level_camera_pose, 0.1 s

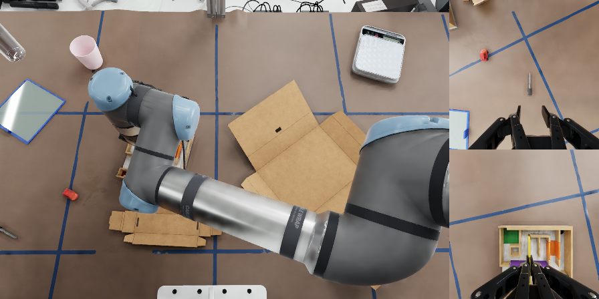R -195 750 279, 0 100 -1, 98 0 -20, 4. L -602 702 79, -5 100 3, -43 0 -90, 50. Camera 792, 1 94 35, 100 -1 0
R451688320500600499598500480004 L349675270495600503457500410050

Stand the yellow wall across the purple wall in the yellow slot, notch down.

R451689320500600500598500479000
